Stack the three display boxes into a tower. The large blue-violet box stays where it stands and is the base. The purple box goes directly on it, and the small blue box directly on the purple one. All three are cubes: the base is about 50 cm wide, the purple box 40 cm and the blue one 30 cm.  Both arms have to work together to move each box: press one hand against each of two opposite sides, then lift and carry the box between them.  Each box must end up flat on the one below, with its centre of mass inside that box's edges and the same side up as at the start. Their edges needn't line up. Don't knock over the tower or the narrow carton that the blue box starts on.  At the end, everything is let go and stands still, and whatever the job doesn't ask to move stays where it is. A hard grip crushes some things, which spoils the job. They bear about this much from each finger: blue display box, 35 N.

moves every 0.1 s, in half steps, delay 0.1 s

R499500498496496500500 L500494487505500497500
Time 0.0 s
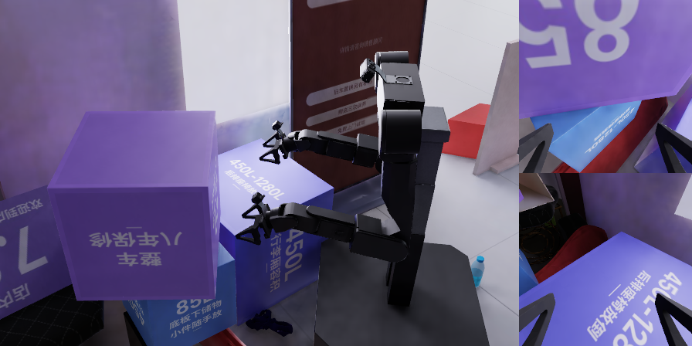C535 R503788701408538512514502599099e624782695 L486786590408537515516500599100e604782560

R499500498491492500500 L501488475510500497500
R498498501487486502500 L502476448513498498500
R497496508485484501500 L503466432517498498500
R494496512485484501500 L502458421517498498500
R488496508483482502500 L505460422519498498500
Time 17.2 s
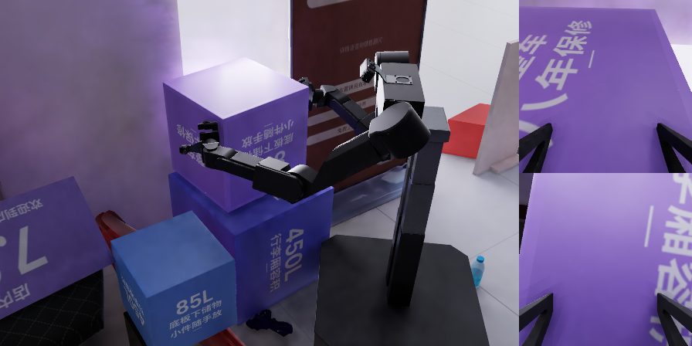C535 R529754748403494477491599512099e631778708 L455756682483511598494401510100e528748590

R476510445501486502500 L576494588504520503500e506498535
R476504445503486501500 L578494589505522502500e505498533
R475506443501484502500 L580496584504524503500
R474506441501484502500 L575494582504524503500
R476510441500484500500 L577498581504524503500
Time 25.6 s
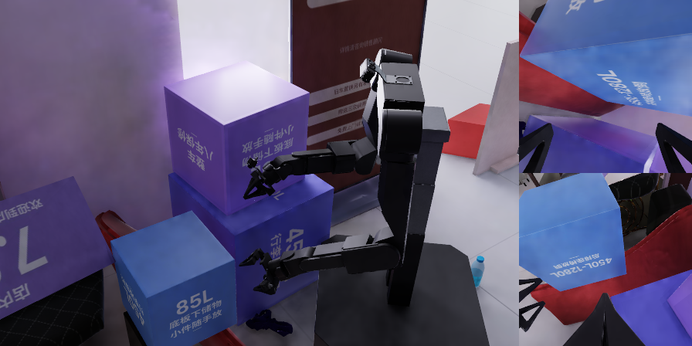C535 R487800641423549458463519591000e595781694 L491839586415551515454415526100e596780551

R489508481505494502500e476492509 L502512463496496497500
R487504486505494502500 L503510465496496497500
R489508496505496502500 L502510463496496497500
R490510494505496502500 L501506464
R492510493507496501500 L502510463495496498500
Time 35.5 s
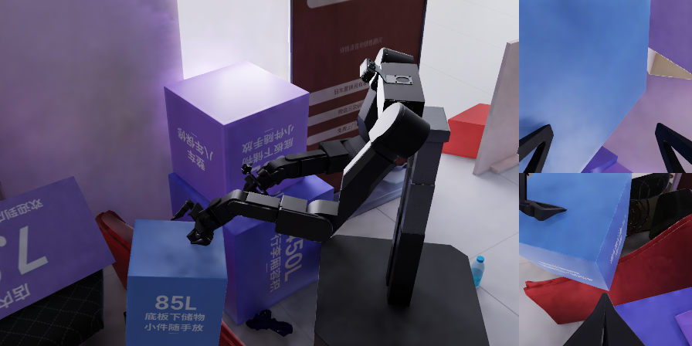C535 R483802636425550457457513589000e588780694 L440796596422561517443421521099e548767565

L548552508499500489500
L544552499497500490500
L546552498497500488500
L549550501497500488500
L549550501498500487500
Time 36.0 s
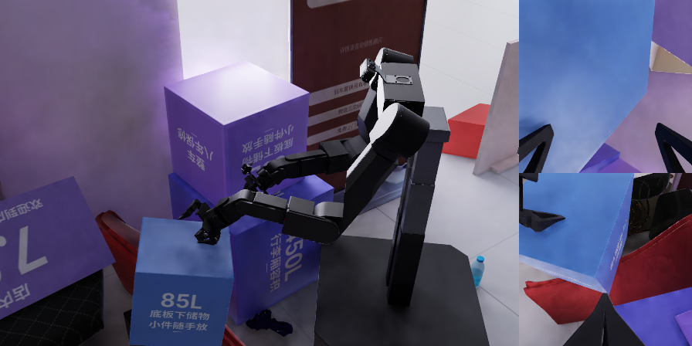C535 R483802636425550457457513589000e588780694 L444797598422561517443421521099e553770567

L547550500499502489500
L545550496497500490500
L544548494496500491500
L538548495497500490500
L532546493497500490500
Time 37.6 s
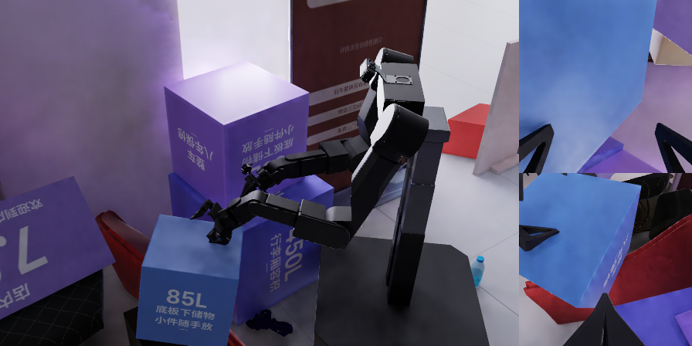C535 R483802636425550457457513589000e588780694 L454799600422560518443420521098e561775567

L563556488497500488500
L543544484495498489500
L529532486496498491500
L514514489497498495500
L504496494499498498500
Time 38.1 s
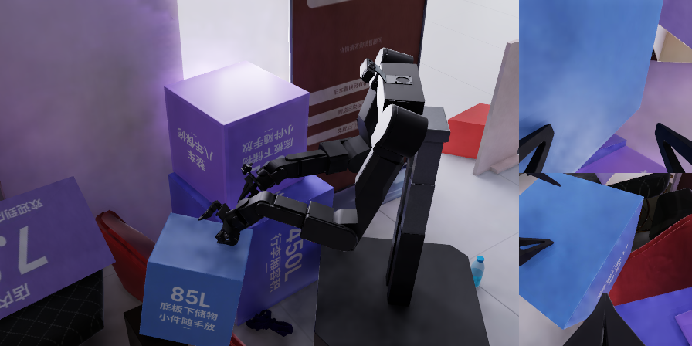C535 R483802636425550457457513589000e588780694 L460800601423561518443421521098e566777567

Re494496510 L503470488497500499500
Re494496512 L503446483496502500500
L501442455489510505500
R495494498 L491440427484516508500
R495494498 L497456402476514505500e487470404
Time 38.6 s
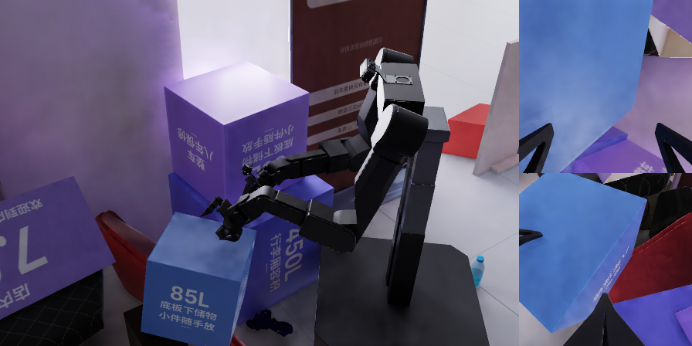C535 R483802637425551457457513589000e587779695 L462794596426564521441424527099e565775561

R496496497 L500462407479514503500e493468412
L501464424484516503500
L501466420482516504500
L499474434484508503500
R496504497 L502478439490508503500
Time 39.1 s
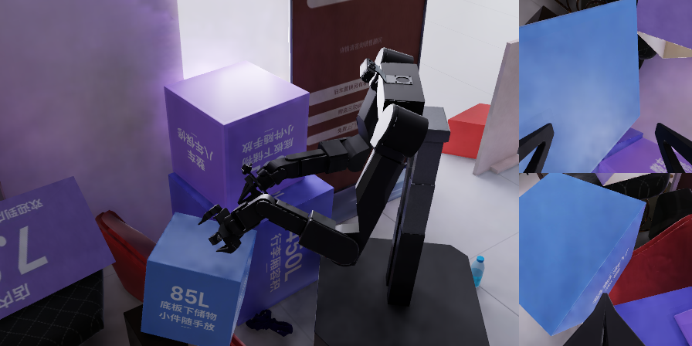C535 R483802637425550457457513589000e587779695 L462788575428567520445428543099e563767541

R492506497 L502482444495514503500
R489510496 L503484414490512503500
R493512499 L504494420491504500500
R493516495 L507512428499502498500
R487518491502500499500 L510528433507506497500
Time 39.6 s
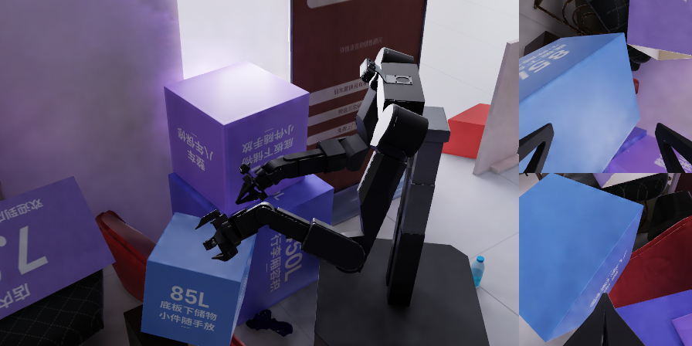C535 R481802637424549457457512590000e585778695 L461782566428563529453425547099e565761529

R483518488 L513538403506502495500
R489514487 L509530409502496495500
R488516488e477492498 L508542425505494497500
R481522489504498498500e470490497 L510554442516498501500
R475526490505498497500 L515578426519496498500
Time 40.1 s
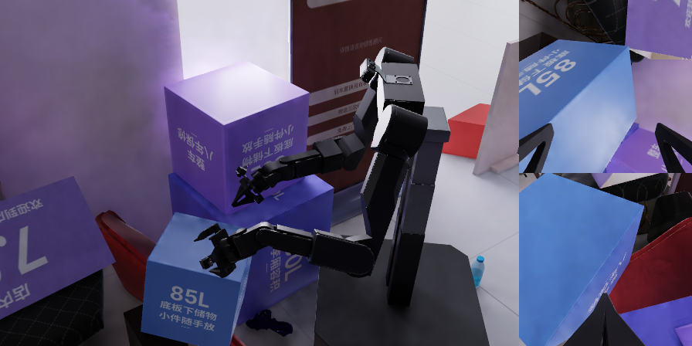C535 R477804636424549457457512590000e581777695 L460785553427558536457420542099e570759524

R484522499 L517568439511494495500
R486522489 L514570451510494497500e519516511
R482522486501500497500 L510570466516498506500e517522521
R473524486504500498500 L515596462521492503500
R481518489 L521588470513494496500
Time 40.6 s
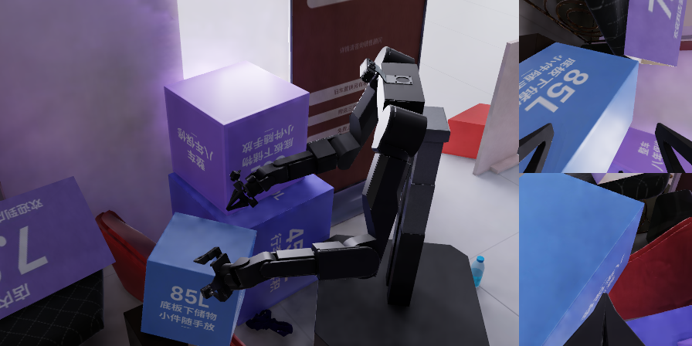C535 R472808635424550459458510590000e576775694 L460796543423546544464412530099e573762526

R488522488 L521582474512494497500
R490522489503498496500e476488496 L513566481511496504500
R489520487e474486497 L515574484513494500500
R490512489 L511562490511496499500
R493514499 L506542488509496500500
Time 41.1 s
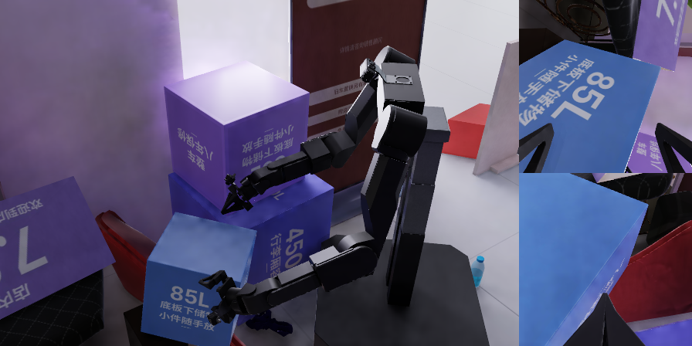C535 R467810634424551459457508590000e570772693 L463813540420538547467407518099e572765530

R497518495 L504532489506496499500
R496512491 L505530491504498500500
R496508487 L505528497504500500500
R496506487 L505526496506498499500
R498508486501498497500 L505524496
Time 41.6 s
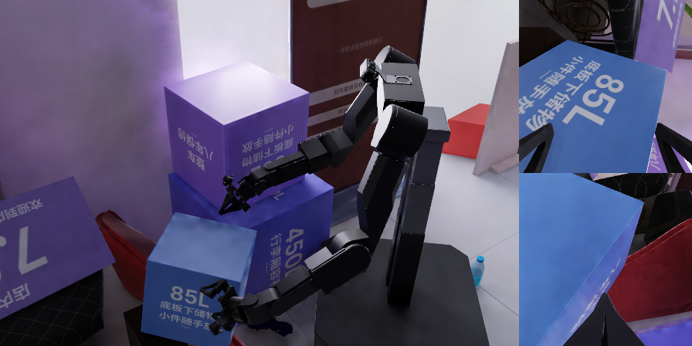C535 R466812635424551460457508590000e568771692 L463818538419533548469406514099e568764532

R498510487 L505524496504498500500
R498508487 L505524497
R501508488e488494499 L504520498
R502506490e491494500 L504514500
R502506495 L503506501
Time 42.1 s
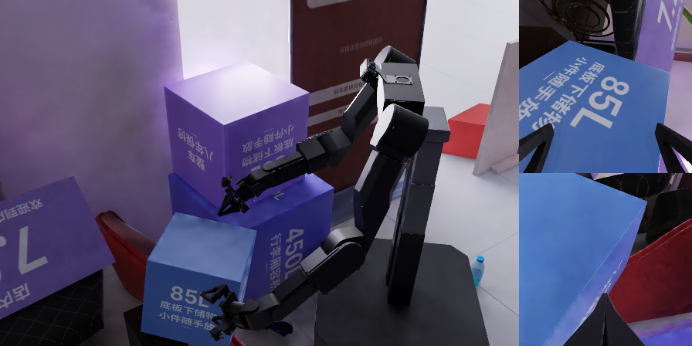C535 R465812632425552458456509589000e566770692 L463821537418532547470405511099e565764534

R501506502 L503502501
R501506502 L503502501
R502506504
R501504502
R501504502
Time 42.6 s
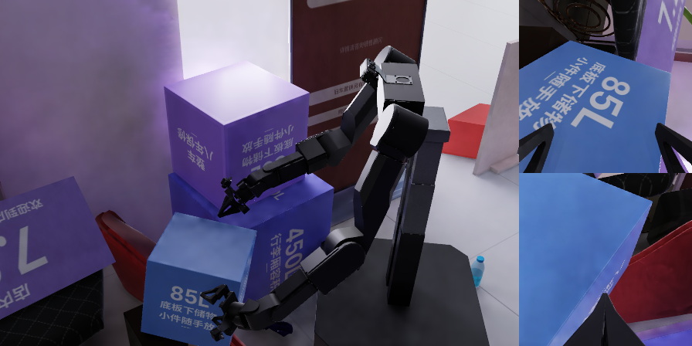C535 R465813632425552459456508590000e565770692 L463821538418532547470405511099e565764534

hold
hold
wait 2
R498506501504498503500 L491502509499502498500
R497512499507496505500 L484502517498504496500
R493522499512494507500 L474504528497506493500
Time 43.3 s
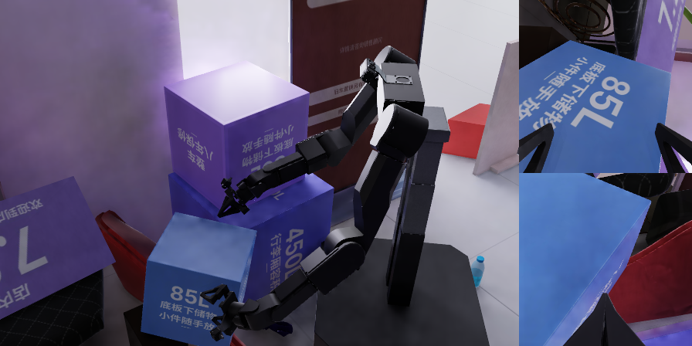C535 R465814633424551460456506590000e565769692 L462821538419533548469406512099e563763534

R491528495516490510500 L468506535497508490500
R489534496519488511500 L471508532497508490500
R491538491519486513500 L474510528496508491500
R492534484516488510500 L484512526497506493500
R495530480514490506500 L490514525498504492500
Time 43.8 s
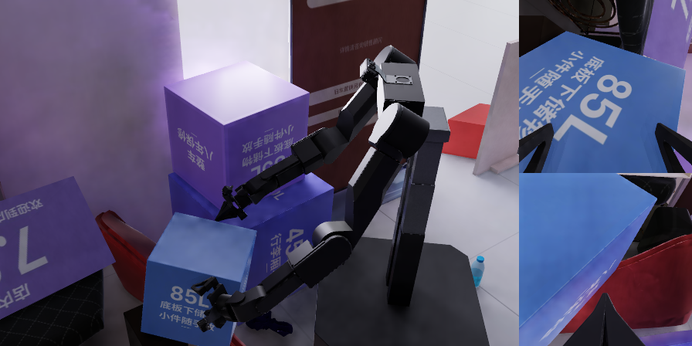C535 R462820634422548461449488585000e560767691 L455821545424538552465408517099e555760537

R495516471512492506500 L498514528499504494500
R494508465506494504500 L500510527
R495496458 L500506527
R497490457498496501500 L499500529
R500478449495494504500 L504502536500508500500
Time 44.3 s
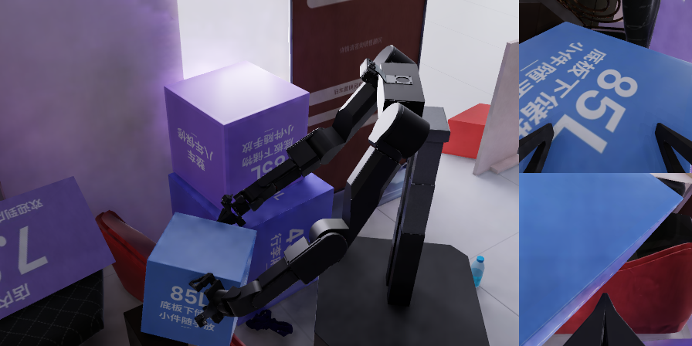C535 R461824630422548460446481582000e556764686 L454822551425540553463409516099e553760539

R500472445494492505500 L507506541502510499500
R503466432492490506500e486488480 L505506551503510501500
R503456414490488507500 L503506565504512500500
R505452404491484509500 L502506574504514500500
R507448395489484510500 L500502582507516501500
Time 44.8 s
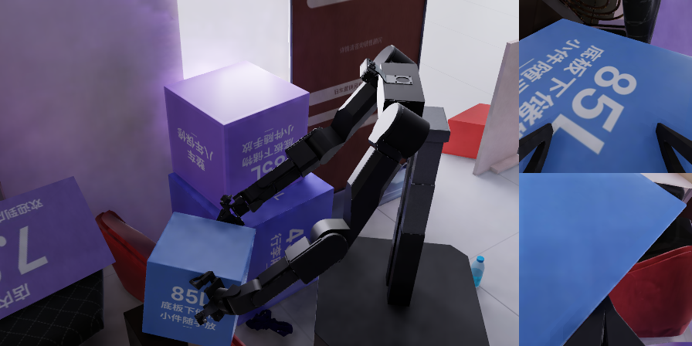C535 R460822628421547461448481583000e554763685 L454823552426541553462409517099e554761539

R507438395489484510500 L500494582505516502500
R509430394489482510500 L499486580505514502500
R513412394486482509500 L498464579504514505500
R519400396485482510500 L502448577505514506500
R514402391482480513500 L497454572505514511500
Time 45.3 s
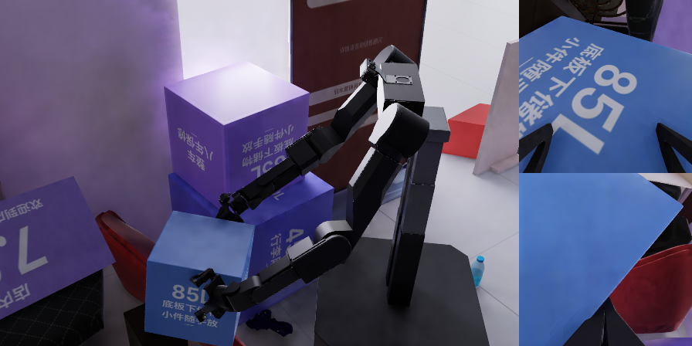C535 R459819630421549463448479583000e555763687 L455820555428543554460410517099e557763539

R517398388482480513500e496498491 L497446568505514511500
R519414387485482510500 L501466566506514504500
R524406389486478511500 L501448566506514508500
R524410389485480510500 L503456565505512506500e516520519
R525406390484480512500 L501448566505514511500e516520519
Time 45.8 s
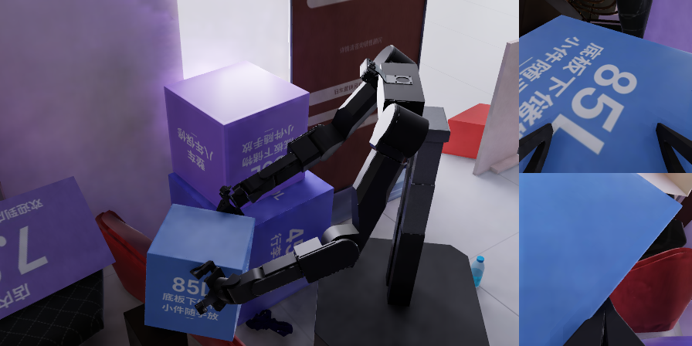C535 R460813630421548463449479583000e556763691 L455813555427542555461410517099e562764537

R524422393485480510500 L499466567505514506500
R525440399486480507500 L502484572504514505500
R524450397486482507500 L503492572504514505500
R524450397486482507500 L503494572504514505500
R524450397486482507500 L503494572506514504500
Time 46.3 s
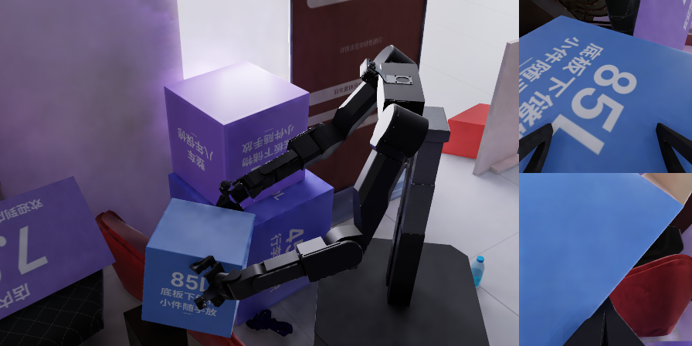C535 R459808629420547462448479583000e556763693 L455808554427540555463409517099e564765537

R523450396486482507500 L503494570506514504500
R524450397486482507500 L503494570506514504500
R524450397486482507500 L503494570504514505500
R527434394486480507500 L505480566506514504500
R530420392486478509500 L506466564508514503500
R536396385486476511500 L507438556508514507500
R533406384485476510500 L503444556506514508500
R538396380486474511500 L502432550507516510500
R536418385486478509500 L504456558507516505500
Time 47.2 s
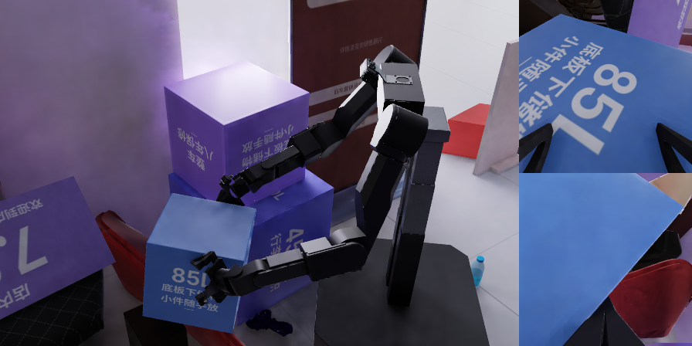C535 R460801628421547461446478582000e557763696 L457803553427540556461409516099e567766535

R539388383486474511500 L505424551509516509500
R538408386486474509500 L505442557507516505500
R546382383486472513500 L504410549508516512500
R540404390489476510500 L502430559507516510500
R545378385486472513500 L502402550509518514500
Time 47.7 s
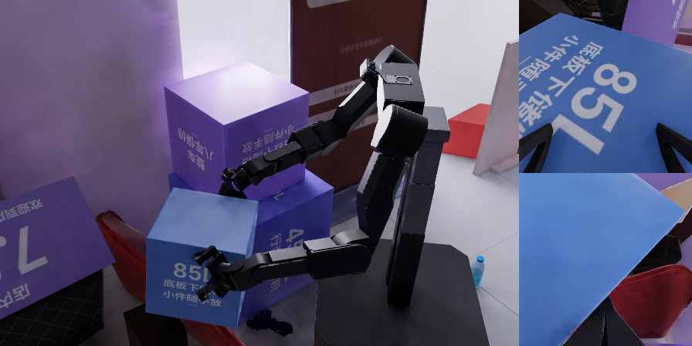C535 R463791625422547458444477579000e557762698 L458793551429541557460410514099e569764531

R544406392488474508500 L503426556507518510500
R549382390487472511500 L504400549506518513500
R546408398488474508500 L505426557507518510500
R548384393488472512500 L506398548507518514500e492498502
R553372393492472511500 L510384544510520511500e488492497
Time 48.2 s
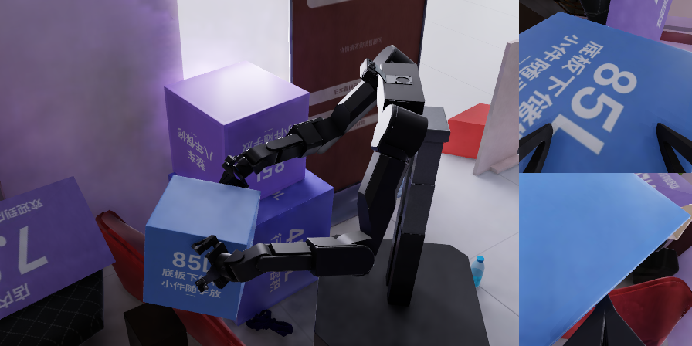C535 R464777622423546455441476577000e555760700 L460781547430539559460409513099e570761527

R552388395490472511500 L503400547507518514500
R554380394490472511500 L500386542505518515500
R558378399493472508500 L509384542507520510500
R555396398490472511500 L506400544504520513500
R554384396490472511500 L500382538502520519500
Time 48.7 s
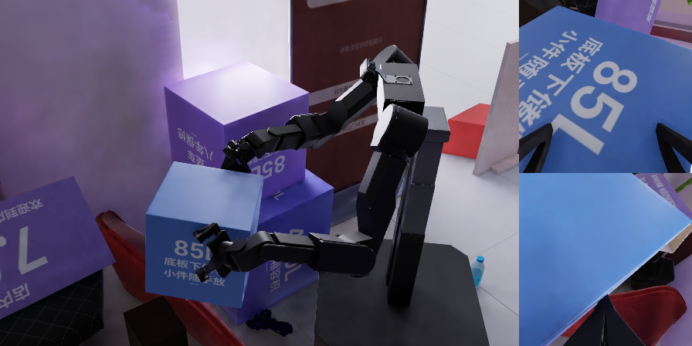C535 R467759618425545452437472572000e550755700 L462764544432538563460409511099e569758523

R559380396493472508500 L511382537505520511500
R558400394491472509500 L509404538505518511500
R557388393490474511500 L505384533503518516500
R562382397495474507500e455458457 L515386535505520511500
R561406400493472508500e462464463 L512406539503518512500
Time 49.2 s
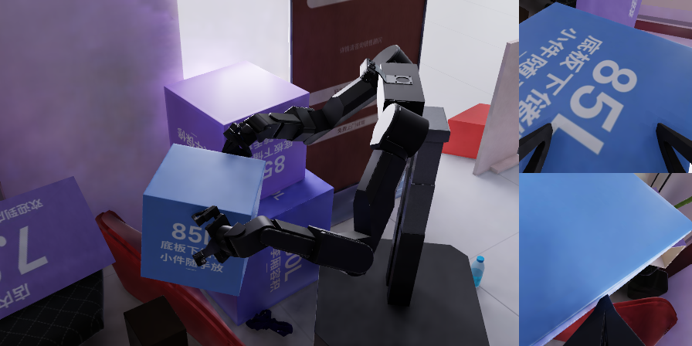C535 R469740614426545449434471570000e543748699 L464745540435536567460409510100e566750517

R560396398495472513500 L508388536501518515500
R565396400497472508500 L517392536504522509500
R563414401496474506500 L514410538503520510500
R562398403496472511500 L509394538502520514500
R566396411497474508500 L513396545504522509500
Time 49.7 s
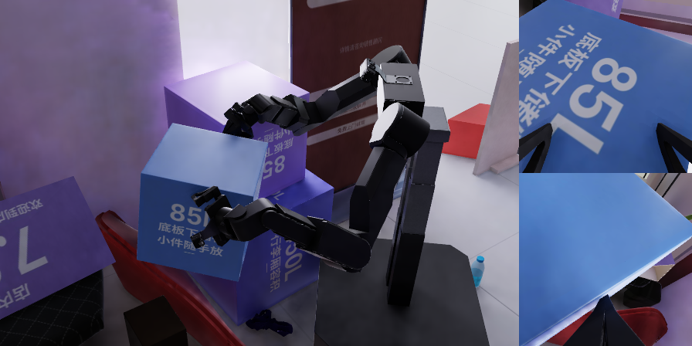C535 R470721610427543447433466566000e536737697 L464726536435533569463407510100e562740511

R565374418499474512500 L510370548505524511500
R565402413496472511500e466442465 L506400544503520512500
R566412420498472510500e468440471 L506410548504520509500
R561414437504476509500 L502414564504524505500
R556390451504476513500 L499380576505528511500
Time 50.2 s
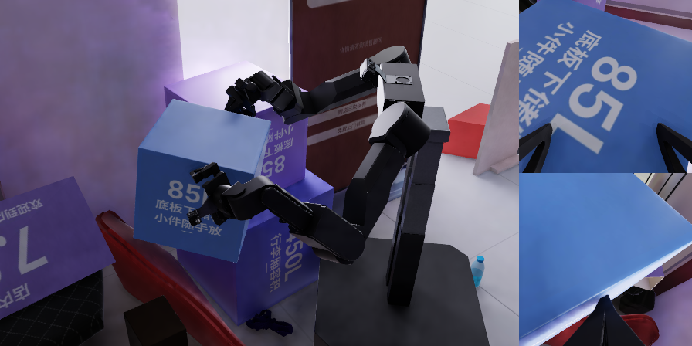C535 R472700609427541446432463563000e530724697 L464706536438531573465407509100e555728509

R552378466503478516500 L498364588507530514500
R548394479505480515500 L494378598506532513500
R540408496505482515500e491420527 L487394615505534511500
R532418511504484513500e497424539 L480400629507534510500e425438543
R521430525510488515500 L477408646507534510500e420444556
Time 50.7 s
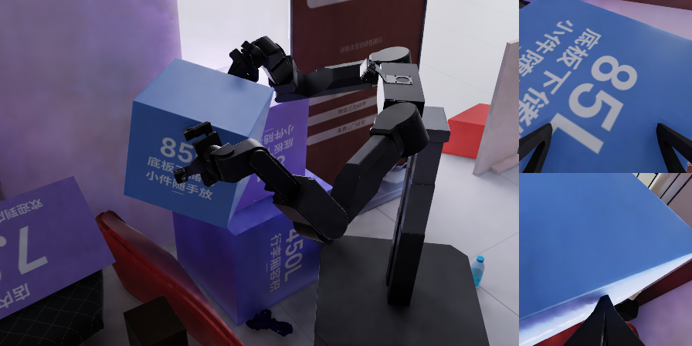C535 R474674617425535444434455560000e527708702 L460681545444524579472405509100e545714511

R518440520507488514500 L478412644505532511500
R513460514505488511500 L483426635503530512500
R511474510506488508500 L487438630503530510500
R511482504505488506500 L492442626503528510500
R515494484504488505500 L501454604503524510500
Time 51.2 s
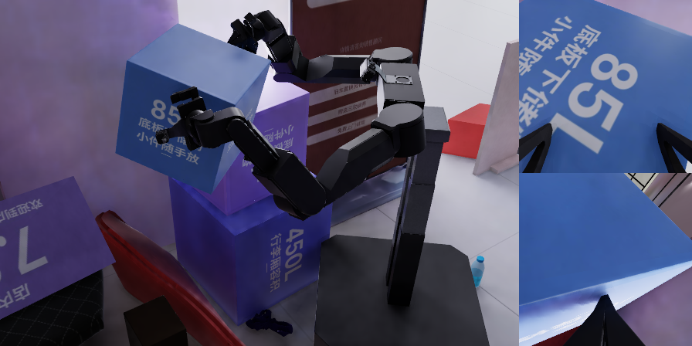C535 R472658634421528446440445559000e530697716 L452667565454519586476403509100e531703521

R515496486504490505500 L505452608503524510500
R515494490504488505500e507480514 L504448614503526510500
R512486507505488506500e511478523 L502438632502528513500
R512498492508490503500 L511448615501526511500
R513502485505490502500 L514452611500524509500
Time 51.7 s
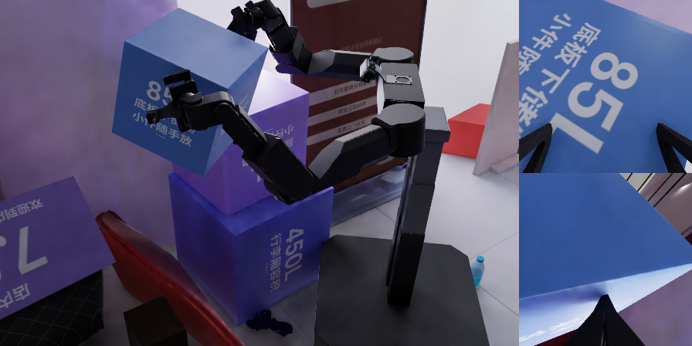C535 R471651646418524448445441560000e534693724 L448660578459517590479403509100e525698529

R516504488505488502500 L513452616500524509500
R516494510504490505500 L512442641503528510500
R514500493504490503500 L520448624503528510500
R515506486504488500500 L524454615500526509500
R520510486505486502500 L524454619499526507500
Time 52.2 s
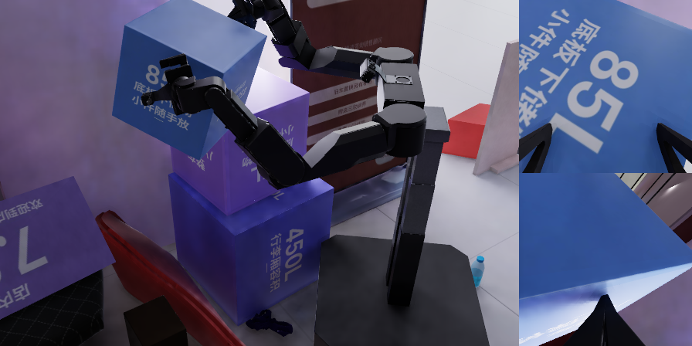C535 R471648656416522450448439561000e538691731 L446657589464516592480402509100e520694536

R520502510504490505500 L526444643500528509500
R517506494505490502500 L532448627500526509500
R520512486504488500500 L536454620500526509500
R523514484504486500500 L536458620499526507500
R527514509504490500500 L540454647499530507500
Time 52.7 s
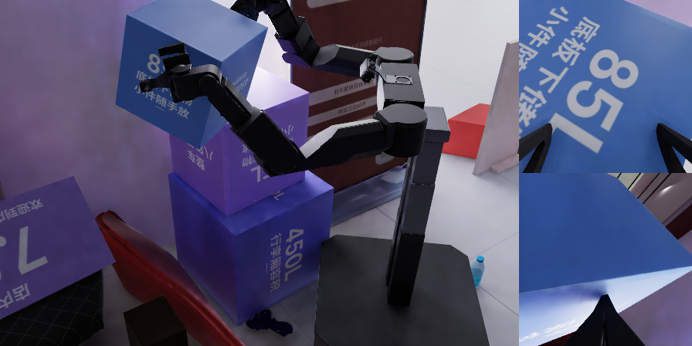C535 R473645669415520452451438561000e544691738 L444654602471517594479403511100e516689544

R521516492504490500500 L541456627499526507500
R523522482504488500500 L546462620499526507500
R527528483505486497500 L548466619498526505500
R534530506504488498500 L554466645497530504500
R524526491504490500500 L553464628498526505500
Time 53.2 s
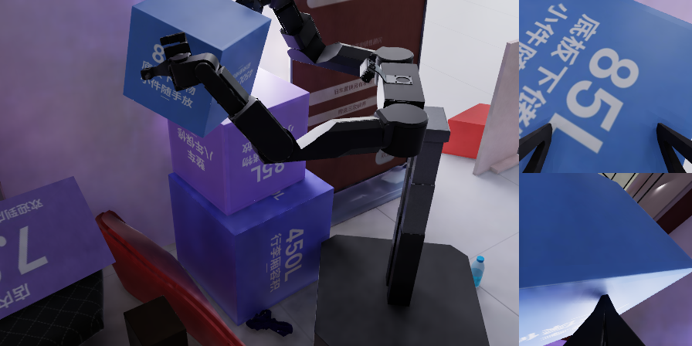C535 R476643681413518455454438563000e550692744 L446652616478518596478403513100e513687552

R524530482504488498500 L557468619498526505500
R530534479504486498500 L559472618499526503500
R538536504504490498500 L567474643498530501500
R525532488505490497500 L565470626500528504500
R525534479505488497500e507524505 L569472616500528504500
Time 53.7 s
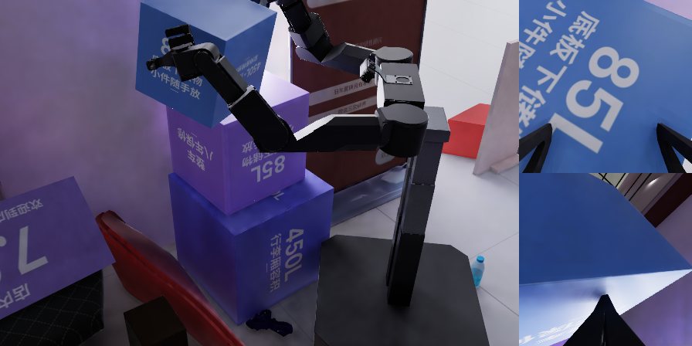C535 R482644697410517460458439567000e560696753 L449653633487521597474405517100e511684562

R532540478503484496500e512530507 L572476616498528501500
R540544501503488496500 L580480639497530499500
R526538485505490496500 L574474622499528503500
R511530453505486497500 L565468589502524508500
R516534450504482498500 L567472588501524506500
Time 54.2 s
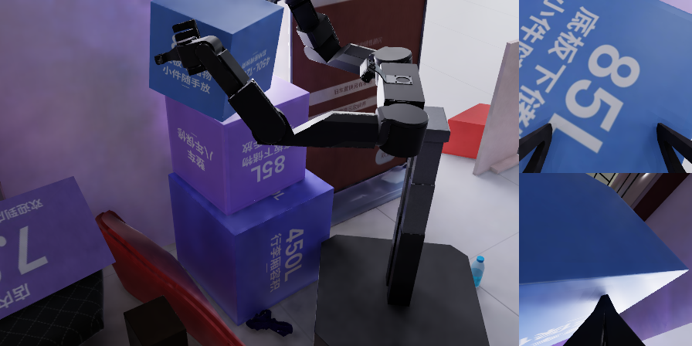C535 R487647707409518462460440569000e569699758 L453655644493523597471407520100e510684570

R531542476503484496500 L577480614500528500500
R541546502505490496500 L586484638499532498500
R523540484505490496500 L580478619501528502500
R506534448505484497500 L566472582503522505500
R512536450505482497500 L568474585502524504500
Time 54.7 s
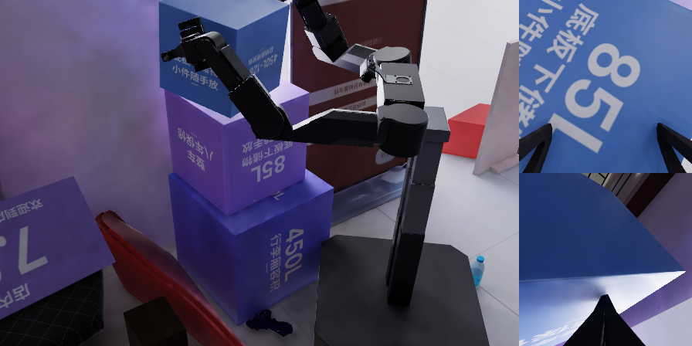C535 R493649717408517465462442572000e578701762 L457658654500525597468408523100e509684576

R527542478503484496500 L581480612500528500500
R537548502502490495500 L590486636499532498500
R521540488505490496500 L584478615501528502500
R517542476505488496500 L580480606503528501500
R521548479503486496500 L582486609502528499500
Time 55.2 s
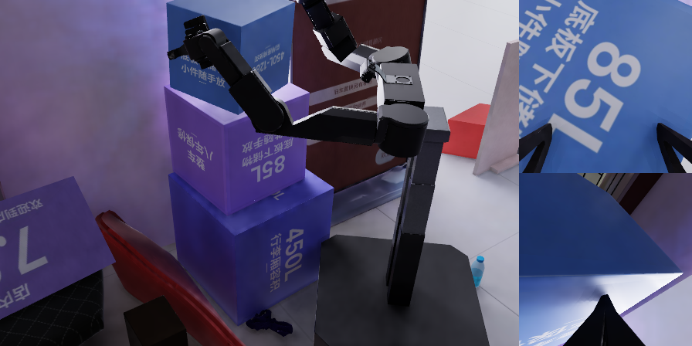C535 R499651726407517467463443574000e588703766 L461660664507526596464410527100e509684583

R532558502504490494500 L592496631501530497500
R530572497505492496500 L593510624502530499500
R519584480504490498500e550540503 L583526604504530498500
R509588463506488495500e530540499 L572530585504526498500
R506580448505484497500 L568528572504524500500
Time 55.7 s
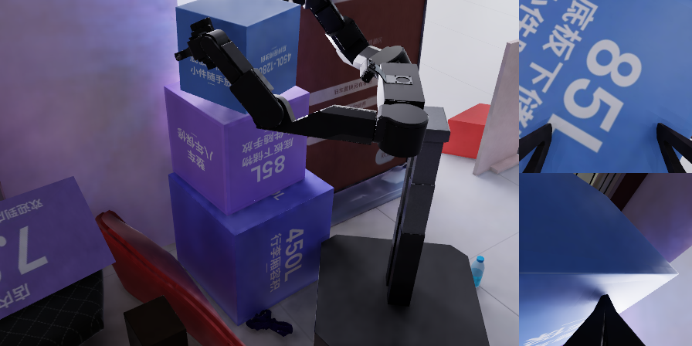C535 R505660737406516471467444576000e602707768 L466668676515527595461413531100e510686590

R508566443508484503500 L570514566506524504500
R508562443506484499500 L571506566507524505500
R506556439505484497500 L571502564507524505500
R506550439506484499500 L570492562508524507500
R505548437506484499500 L571486559508522507500
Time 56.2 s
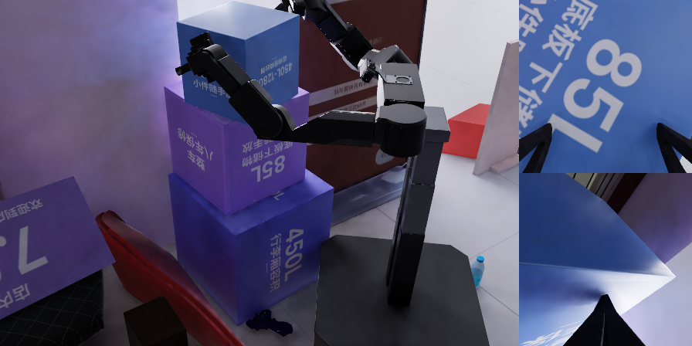C535 R506670738405514472470442576000e608712768 L465679678519526595459414531100e509694591

R504546438505484497500 L568486558506522508500
R503542437505482497500 L567482556506522508500
R503542437503482496500 L566482555505520506500
R505546436503482496500 L564488554505520506500
R503548437505482496500 L563492552505520506500
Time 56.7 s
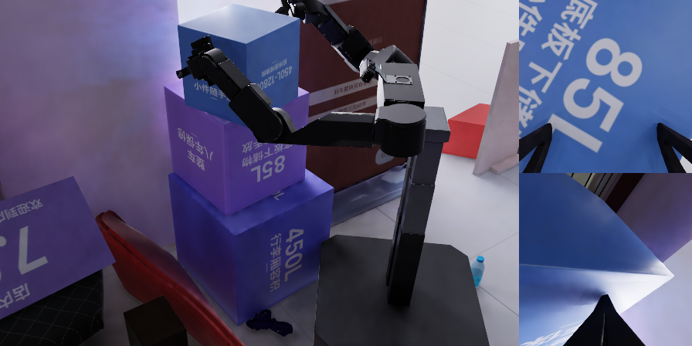C535 R506672739405513473471442576000e609713768 L466681679520525595460414531100e509696591

R502548435504482494500 L560488551504518505500
R500544436504482494500 L560486551504518505500
R500544436504482494500 L558484552504518505500
R500542436504482494500 L557482550504518505500
R500542436504482494500 L557482550504518505500
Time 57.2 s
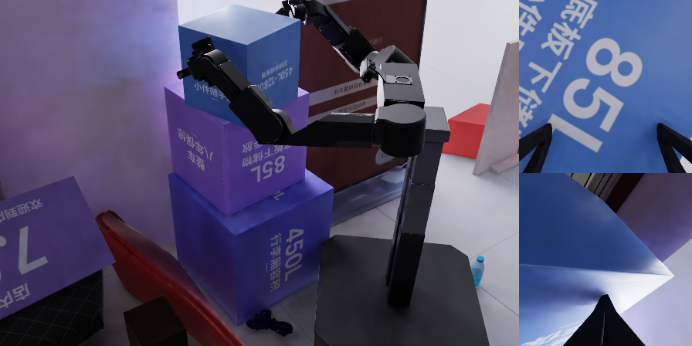C535 R506673739404513474471441576000e610714768 L466682679520525595461413531100e509697591

R500542436504482494500 L557482550504518505500
R500542436504482494500 L557484550504518505500
R500542436504482494500 L557484550504518505500
R500542436504482494500 L557484550504518505500
R500542436504482494500 L557482550504518505500
R500542436504482494500 L557482550504516505500
R500542436504482494500 L557482550504516505500
R500542436504482494500 L557482550504518505500
R500542436504482494500 L557482550504518505500
R500542436504482494500 L557482550504518505500
R500542436504482494500 L557484550504518503500
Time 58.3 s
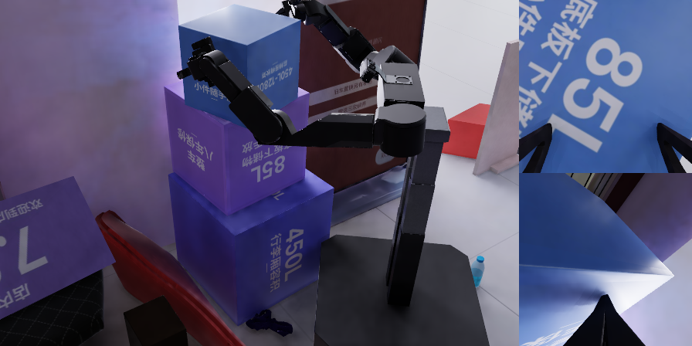C535 R506673739404513474471441576000e610714768 L466682679520525595461413531100e509698591

R498542436504482494500 L557484550504518503500
R498536450502486495500 L543490539502514504500
R498530463503490496500 L532496529501510502500
R499524476501494497500 L519502517501506502500
R498520487499496498500 L508506507500502500500
R507518501 L497506493
R516514515501498497500 L485506478500500500500
R522514527 L473508458
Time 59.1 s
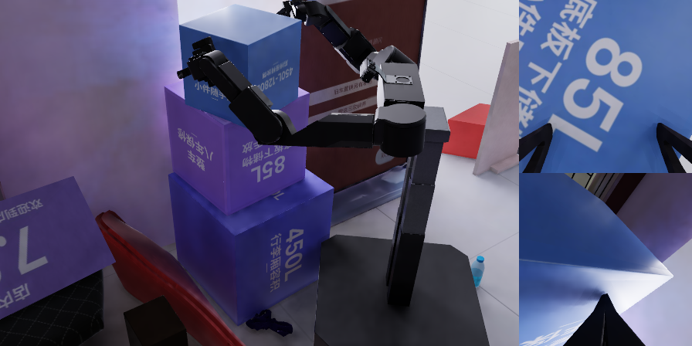C535 R508675739405512472471441575000e613715767 L467682679522524595463413531100e509698589

R525504534 L464510440
R534496543500502500520 L475508421497494499500
R540500545497502499520 L495504411497492499500
R527502534497502499517 L507498437
R528498531500502500540 L526502448
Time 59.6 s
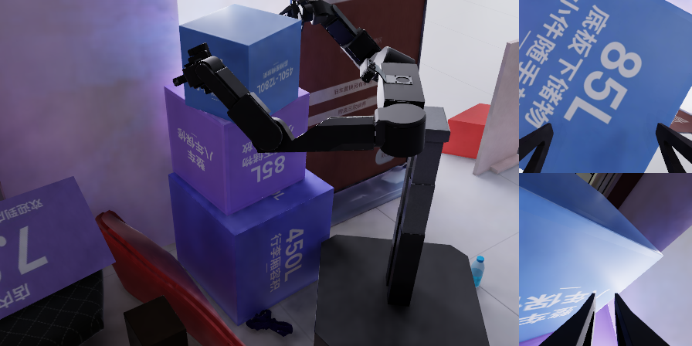C535 R514675747405512472471441575019e619716767 L465683666521525595461414531100e509699582

R534500530501500497540 L541500451
R534498535497500499527 L543496446
R521498525497500499507 L520496455
R518500518497500499540 L518496463
R518504514499500498540 L520500468
